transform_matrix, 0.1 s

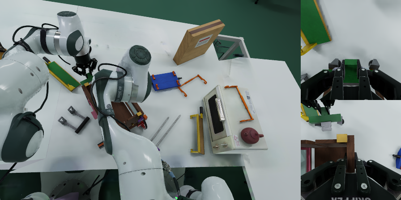R 568 30 196, 29 18 -94, 53 -85 0, 17. L 662 209 87, -17 -10 -98, 61 -79 -2, 25. Camera 150 11 868, 43 -18 -89, -2 -98 19
right matrix: 0.797 0.527 0.295 0.568 0.493 -0.850 0.184 0.030 0.348 -0.002 -0.938 0.196; gripper: 0.017
left matrix: 0.777 0.607 -0.171 0.662 0.598 -0.795 -0.103 0.209 -0.198 -0.022 -0.980 0.087; gripper: 0.025

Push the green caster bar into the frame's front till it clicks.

right matrix: 0.739 0.598 0.311 0.579 0.546 -0.802 0.243 0.047 0.394 -0.009 -0.919 0.212; gripper: 0.000
left matrix: 0.783 0.604 -0.150 0.655 0.596 -0.797 -0.099 0.209 -0.180 -0.012 -0.984 0.078; gripper: 0.000
